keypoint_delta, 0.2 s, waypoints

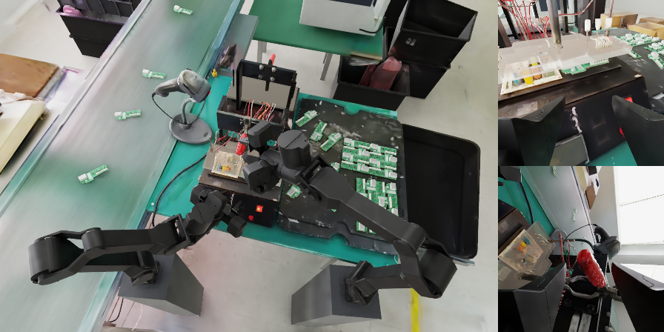R 2 655 424, -71 38 60, -18 -91 36, 48. L -34 835 362, 58 38 72, 78 0 -62, 51. Camera 942, 2 87 50, 100 -2 0

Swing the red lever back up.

R489504508501496503503504500 L500500500497500503504500497
